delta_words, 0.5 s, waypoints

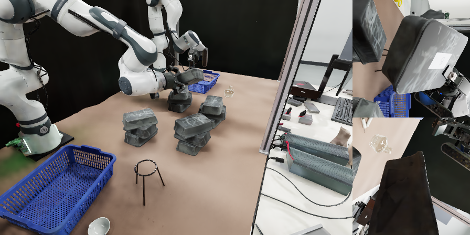R 39 313 906, 65 17 74, -28 -85 45, 48. L 84 323 1143, -22 20 -95, -6 -98 -20, 88. Camera 630, 0 51 86, 100 0 0

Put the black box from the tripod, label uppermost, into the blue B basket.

R right 1 down 8 near 3 tipaway 22 cw 1 tipleft 15 close 40 L right 25 up 1 near 44 tipnear 7 cw 6 tipleft 3
